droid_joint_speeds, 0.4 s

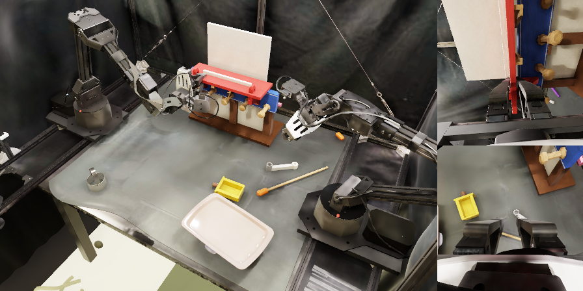R joints -17 -55 51 -1 58 0, 65 -266 214, 18 54 -82, 96 -29 2, 18. L joints -7 15 25 90 88 -40, 178 82 235, 99 -14 -2, -2 -1 -100, 10. Camera -682 -461 855, 64 36 -68, 49 -87 0

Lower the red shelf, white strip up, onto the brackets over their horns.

[0.00, 0.00, 0.00, 0.00, 0.00, 0.00, 0.68, 0.00, 0.06, 0.02, 0.00, 0.00, -0.08, 1.00]
